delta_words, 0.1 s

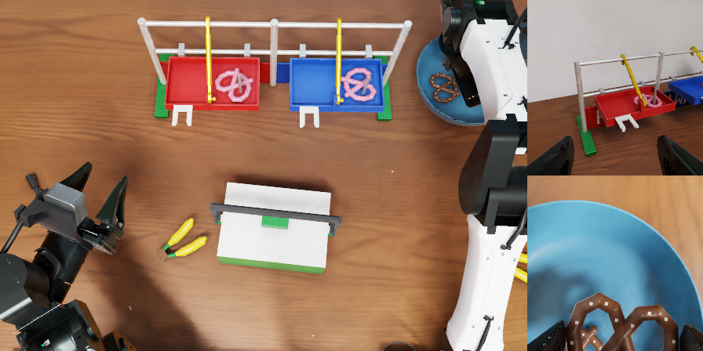R 390 816 464, 53 84 8, 20 -3 -98, 66. L -221 662 230, 37 3 93, 93 0 -37, 51. Camera 901, -1 94 33, 100 1 0

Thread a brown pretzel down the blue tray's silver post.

R left 43 up 46 near 26 tipaway 6 tipleft 2 close 3 L open 1
